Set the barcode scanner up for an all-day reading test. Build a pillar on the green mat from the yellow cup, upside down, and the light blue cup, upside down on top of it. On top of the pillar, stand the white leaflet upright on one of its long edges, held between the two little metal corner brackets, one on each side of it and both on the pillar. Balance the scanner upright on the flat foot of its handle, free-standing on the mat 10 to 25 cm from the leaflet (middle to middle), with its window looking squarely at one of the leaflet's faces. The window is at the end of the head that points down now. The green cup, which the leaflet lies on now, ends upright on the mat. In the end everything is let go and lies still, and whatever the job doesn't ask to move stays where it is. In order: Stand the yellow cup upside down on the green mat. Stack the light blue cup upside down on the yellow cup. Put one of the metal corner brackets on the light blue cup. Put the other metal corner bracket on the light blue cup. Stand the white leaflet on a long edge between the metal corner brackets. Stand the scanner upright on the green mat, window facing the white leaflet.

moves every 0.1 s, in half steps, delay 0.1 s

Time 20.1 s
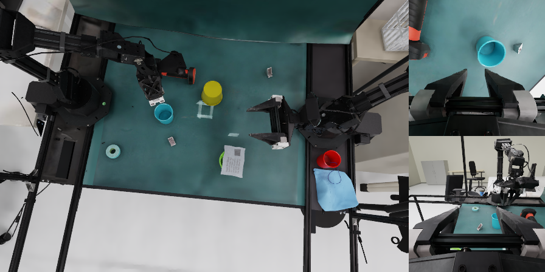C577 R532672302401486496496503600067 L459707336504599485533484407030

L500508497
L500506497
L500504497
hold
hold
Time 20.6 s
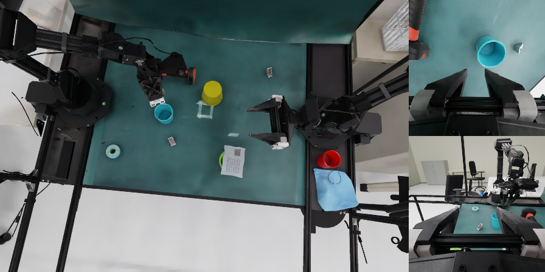C577 R532672302401486496496503600067 L459708336503599485533485407030

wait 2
R493504517501502498500 L504514498
R484506536502504497500 L508528496
R471514571502510494500 L510552490502502501500
R462520591504512491500 L511566488
R456522609504514488500 L508564489
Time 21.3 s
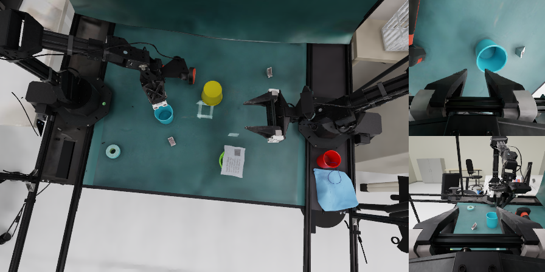C577 R529673310401489500500502600067 L461714335503599485533485407030

R453524614505512486500 L504558491
R453524609505510486500 L502546494
R455524603504508484500 L501536496
R454530568502504487500 L500520497500500500470
R452538539501500491500 L498508499500500500470
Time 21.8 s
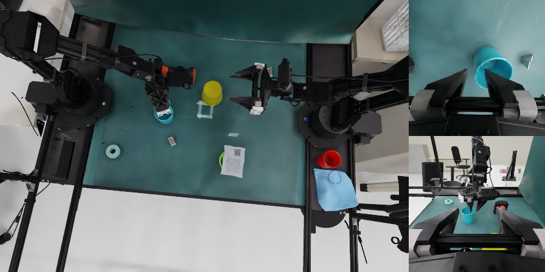C577 R519679332400498508508500600067 L462724333503599486534485407030

R459534510 L498502499500500500484
R468524499
R482508497
R492500497
R498494496
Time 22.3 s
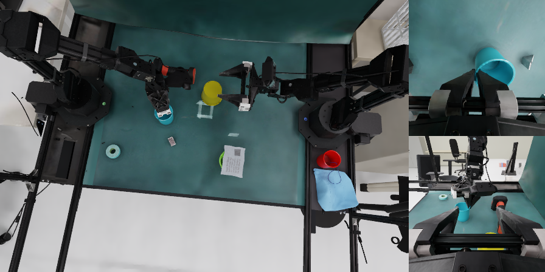C577 R512686337400503509509499600067 L462725333503599486534485407001

R498492496
R500494497 L498478499
R500492497 L500458500
R498494496 L509436504507504483499
R501494496 L526422509513508465499
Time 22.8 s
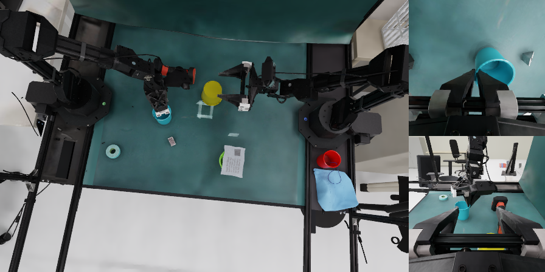C577 R511686337400503509509499600067 L460722333502599486534486407001

R501496498 L536426511517510448499
L534440515520510445499
L534454515519512442499
L534460515519512442499
L534462515518512441499
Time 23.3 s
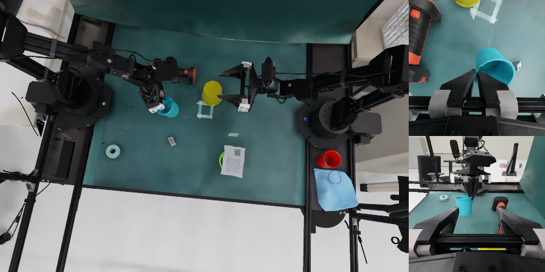C577 R511686337400503508508499600067 L467710335537593497522488403001

L536462516518514441499
L536462516515514444499
L536462516513514448499
L533464516512512452499
L533462519511510454499
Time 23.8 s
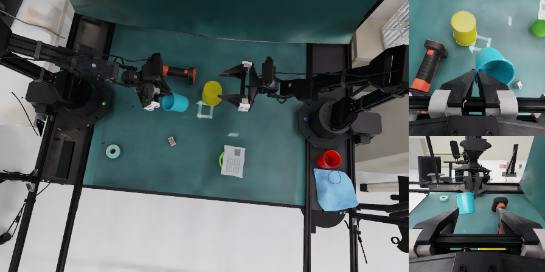C577 R511686337400502508508499600067 L474703338571571500508492401001

L533462519511510454499
L533462519508512454499
L538458522508514451499
L541458522506518450499
L544454522503520448499
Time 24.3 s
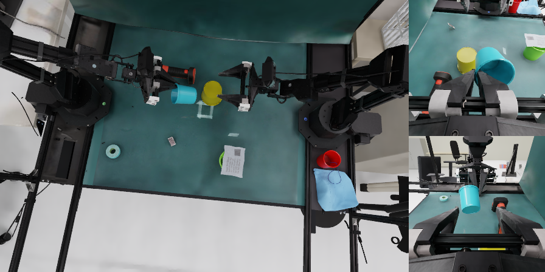C577 R511686337400502508508499600067 L481695342591542496497498400001

L544454522499524447499
L538458520496524455499
L533460519494522461499
L529464514495516469499
L523470512496512478499
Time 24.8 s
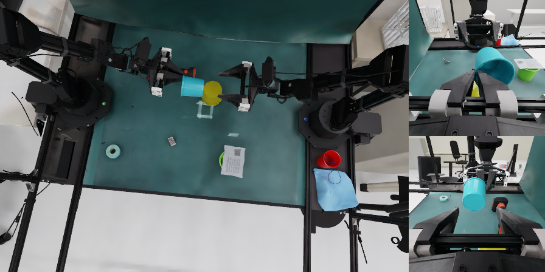C577 R511686337400502508508499600067 L489688345597510480480499402001

L516478509499506487499
L510484510500502493499
L506486509
L507486510
L507486510
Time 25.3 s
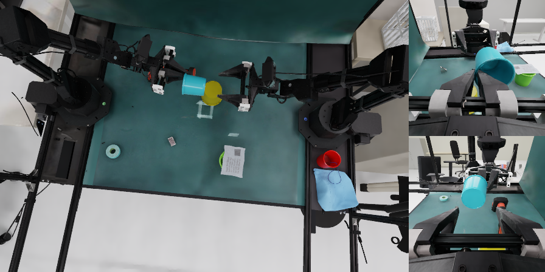C577 R511686337400502508508499600067 L490686345597504475475499403001

L507486510
L504492508
L504494505
L502498504
hold
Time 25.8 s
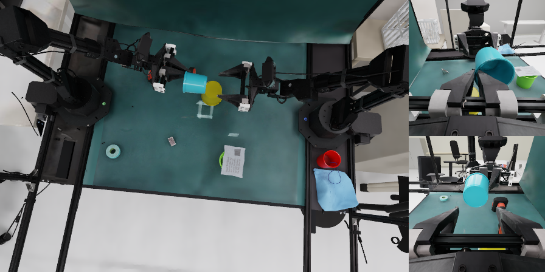C577 R511686337400502508508499600067 L491685346597503476476500403001

hold
hold
R481496499500504503500
R463494500500508503500
R452492495500508503500
R455494494499506502500
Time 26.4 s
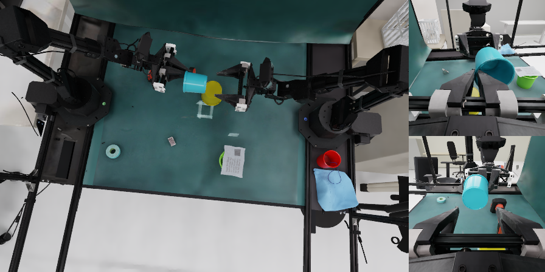C577 R508685337401501512512499599067 L491685347597503476476500403001

R470494498
R483496500
R490498500
R491498499
R492496497
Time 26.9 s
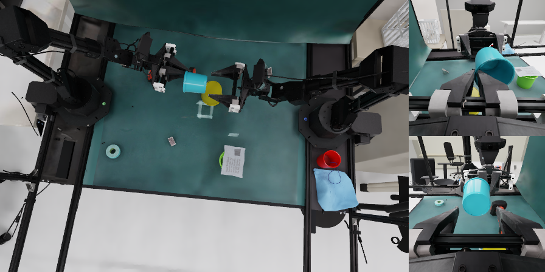C577 R505685337401501514514500599067 L491685347597503476476500403001

R494498495
R483500500
R473500503
R469500505
R470500503
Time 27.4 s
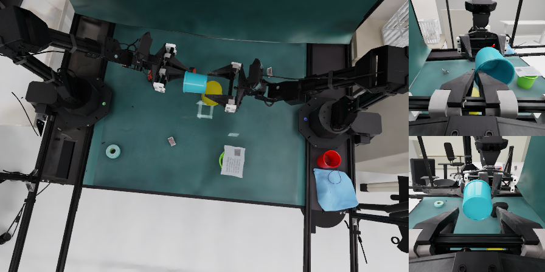C577 R501685337401501514514499599067 L491685347597503476476500403001

R480498503500500500460
R492500501500500500460
R496498502500500500460
R497498500500500500460
R497498500500500500460
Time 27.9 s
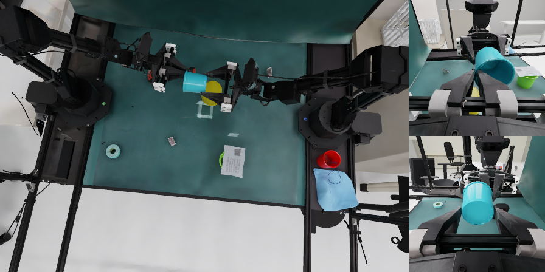C577 R498685337401501514514499599057 L491685347597503476476500403001

R497496500 L501500498498500499523
L501500498498500499523
L501500498500500500516
hold
hold
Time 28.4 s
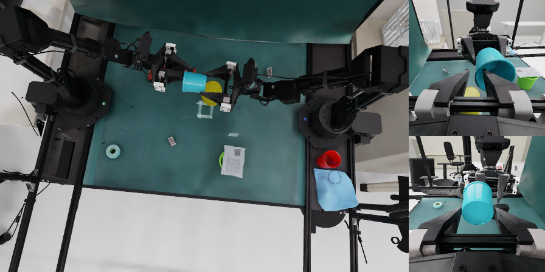C577 R498685337401501514514499599057 L491685347597502477477499403023

hold
hold
L477500501
L455500504
L429504503508498503500
L413512501513494507500
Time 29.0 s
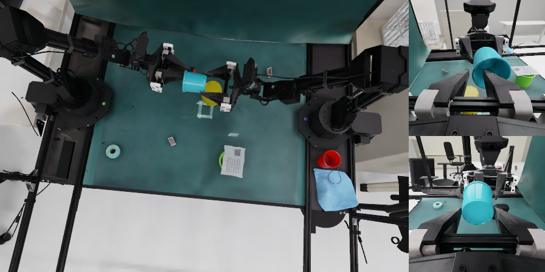C577 R498685337401501514514499599057 L487684347597502476475501403023

R505504504499502492490 L428524480527494514500
R508508506497504480490 L451534462538492522500
R512506511496506468490 L471544445547496531516
R514504515495506459490 L481548434546500536516
R517506514494506456490 L484548439542504538509
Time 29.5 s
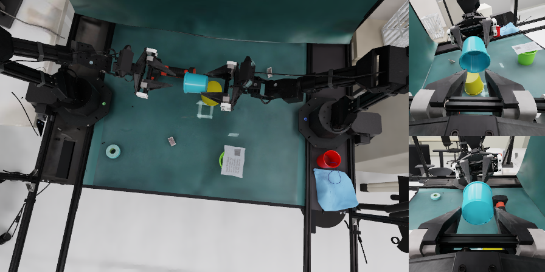C577 R499688338403516516516499599057 L477688340596520482478524406033

R517506517494506456490 L487544443539506538500
R516506519495506459490 L492534453534508535500
R516504522492508463490 L494528456530508534500
R515502521492508463490 L495522459527508534500
R513500519492508463490 L495524459526510536500
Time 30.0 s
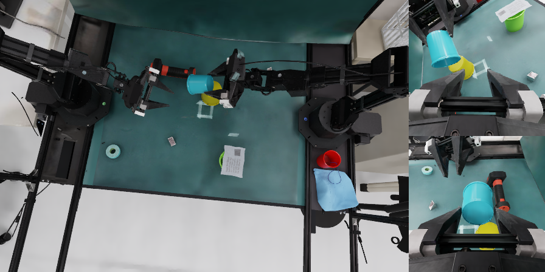C577 R502692340414548517518497598057 L474696328585550486462542417038

R516504522492508457490 L496526458526512539500
R516504522491508454490 L496528458526512543500
R520512524489508447490 L496528455523514546500
R521516522486508441490 L494528454525516550500
R522516521484506439490 L492528453523516554500
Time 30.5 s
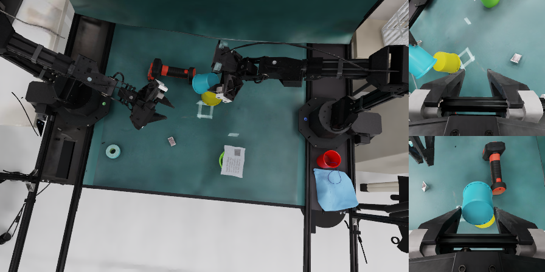C577 R506694343438577516522497598057 L472702318564576491440542432038

R521514522484506439490 L492526453520516554500
R522514521483506441490 L493526455517516554500
R520512520483506441490 L493522455516518556500
R519508518483506448490 L492524457515518555500
R517506517486506455490 L490526459510518554500
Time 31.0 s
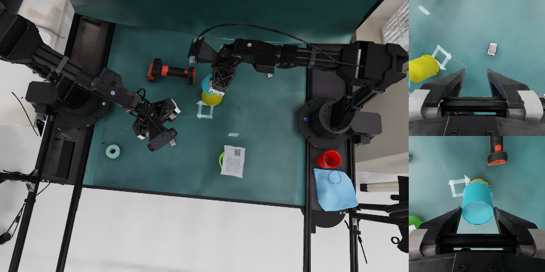C577 R510697346476597508524498597057 L471708309530595497419524446038

R513502512489504467490 L493538465506516546500
R512500511492502474490 L495548472503514537500
R507496507495502486490 L498546486500508520500
R504496508497502493490 L497542493501502508500
R503494507 L500524497
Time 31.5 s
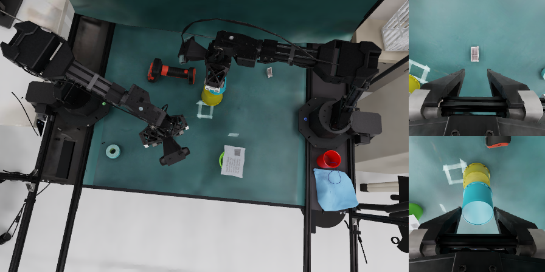C577 R513699348501600501526499597057 L469717302499600500410499457038

R503494507 L497512500
R503494507 L493504503
R503494507 L492504504
R502496504 L492504504
R502496504 L495502504
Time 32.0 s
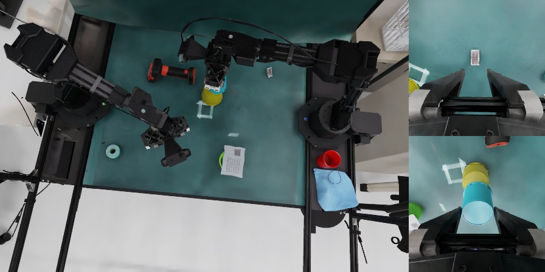C577 R513699348502600501526499596057 L470719301499600500410499457038

R500496503 L496500502
hold
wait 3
R490508497
R479518495
R476528495
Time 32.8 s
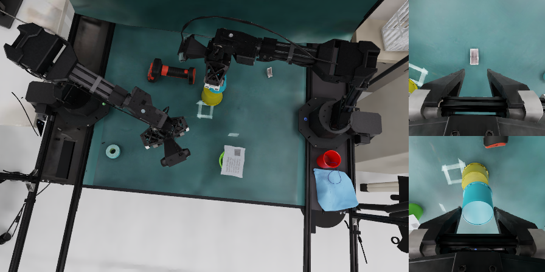C577 R512699349501600501527499596057 L469720302498600501410499457038

R479536492
R484534491 L504514501
R491532491 L506530502498498499500
R496524492 L508550503
R501520491 L508564506
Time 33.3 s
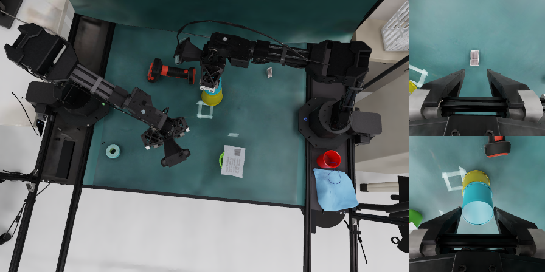C577 R509703349500600501527499596057 L470722301499600500410499457038

R504518491 L504564505
R504514491 L504560505
R504514491 L501550506
R504514491 L501542506
R502512494 L501528506
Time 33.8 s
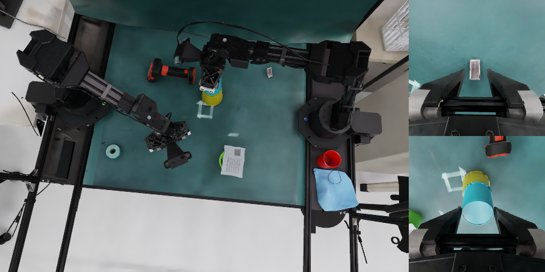C577 R509704349500600501527499596057 L470733301499600500410500457038

R501508496 L500518507
R500502497500498500514 L500512507
R500502500500498500512 L500512507
R500500500500498500509 L500510507
L501510506
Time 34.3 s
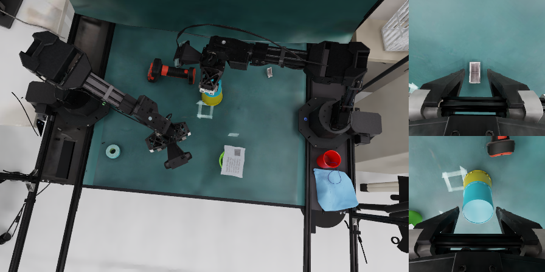C577 R509705348501600501527499596066 L470734301499600500410500457038

L501508506
L500504503
R502478501 L500502503499498502461
R502456501 L502500501500498500461
R500430503499498502500 L500500500500500500475
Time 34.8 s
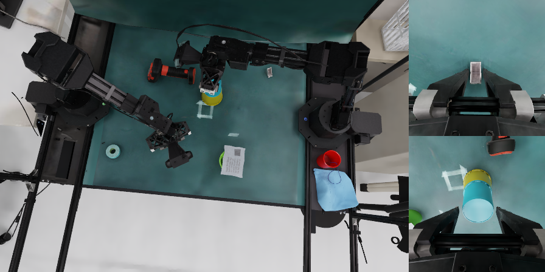C577 R509704348503600500526499597067 L470735302498600500410499456021

R499410504499496504500 L500500500500500500483
R515424511499480504500 L498500499500500500483
R529444518500466503500 L500500500500500500483
R542470528500456503500 L498478499
R553488533500450503500 L500454500
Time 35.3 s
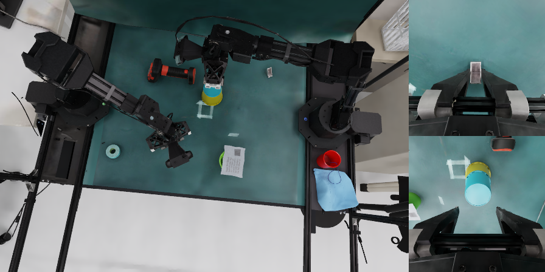C577 R512694348504600499509500600067 L470735302498600500410498456018

R559500535500448503474 L510418510498486499490
R559504535499448502474 L524390515499472494490
R560506533499446502485 L537394527497452493490
R560508533498446503500 L540410534496444492490
R561508532499446504500 L544422539497440490490
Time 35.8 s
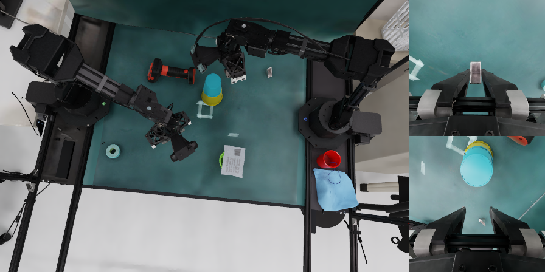C577 R524697354506600499464503593042 L472721306496600501421497439018

R561510532498446503500 L544426539497438490490
R559510530498446503500 L544428539496440492490
R561512532499446502500 L545430540497440493490
R562514530499446504500 L544432542497440493490
R562514530499446504500 L544436542497440493490
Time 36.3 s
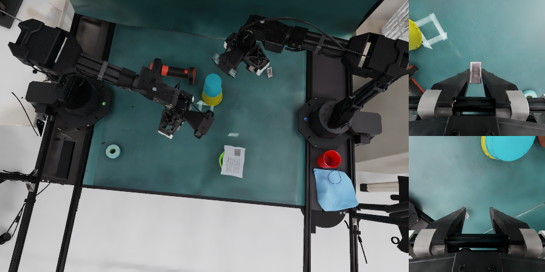C577 R537700360505600498426505567042 L479710315498600499458498409018

R564516531499446504500 L546440543497438493490
R564518531500446503500 L546444546499438494490
R565518532500446503500 L548452547500440497490
R567518531500446503500 L547456548498440499490
R567520531499446504500 L547458551500440497490
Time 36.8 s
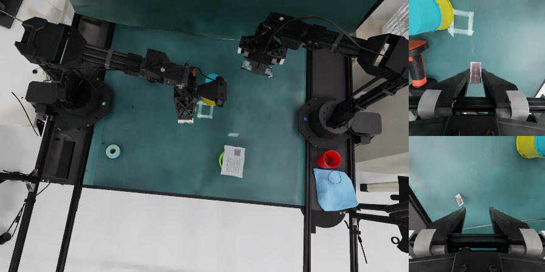C577 R550704366503600499403503526042 L488700324499600498505498400018

R568522532500446503500 L547460551500440497490
R567524531500450503500 L547464551500440497490
R563524528500452503500 L549466552500440497490
R552538523502462501500 L549468555500438497490
R540552516502472501500 L550470558501438498490
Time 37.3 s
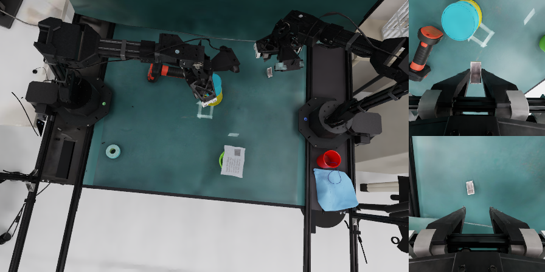C577 R564709373501600500402500482042 L497695335498600498550499414018

R525554510500486500500 L550474558501440498490
R512548504 L548476557501444498490
R510534500 L543480553501450498490
R506520499 L541480549501454496490
R507512500 L532482538501466496490
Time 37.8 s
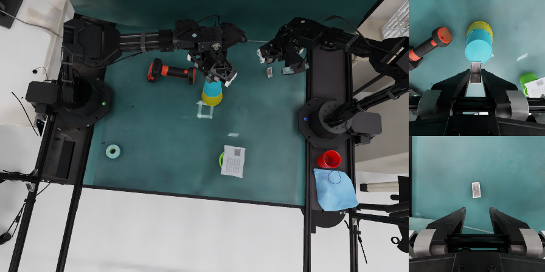C577 R567717374499600501404499473042 L506693347497600497582501443018

R507510500 L523484529501474496490
R507510500 L514484515501486496490
R507510500 L510482507501494496490
R506508499 L506482502
R503504500 L505482504
